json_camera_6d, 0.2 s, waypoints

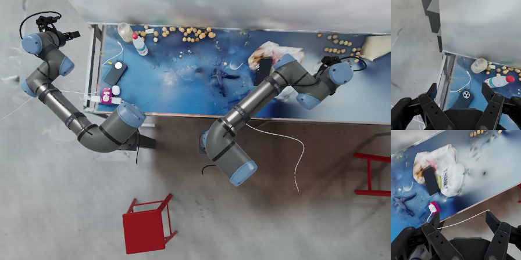R 544 -217 1139, 11 -7 99, 88 47 -7, 87. L -635 -480 1220, 4 -46 89, 98 -16 -13, 87. Camera 1540, -2 -11 -99
{"right": {"position": [0.544, -0.217, 1.139], "rotation": [0.456, -0.882, -0.113, 0.882, 0.465, -0.070], "gripper": 0.087}, "left": {"position": [-0.635, -0.480, 1.220], "rotation": [-0.205, -0.871, -0.447, 0.978, -0.164, -0.129], "gripper": 0.087}}

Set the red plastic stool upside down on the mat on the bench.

{"right": {"position": [0.544, -0.217, 1.138], "rotation": [0.459, -0.881, -0.114, 0.881, 0.468, -0.071], "gripper": 0.087}, "left": {"position": [-0.655, -0.475, 1.251], "rotation": [-0.269, -0.871, -0.410, 0.957, -0.195, -0.214], "gripper": 0.088}}
